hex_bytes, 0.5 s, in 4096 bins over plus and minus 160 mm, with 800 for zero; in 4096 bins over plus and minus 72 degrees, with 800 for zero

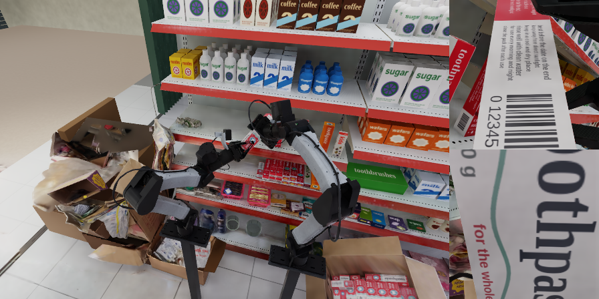R 129 536 835, -41 53 75, 69 71 -13, 81. L 99 579 824, 86 -29 43, 27 -46 -85, 31. Camera 914, 0 60 80, 100 0 0

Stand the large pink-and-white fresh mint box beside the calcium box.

7F880E8127FB7FA8085A4800800800800800800C20
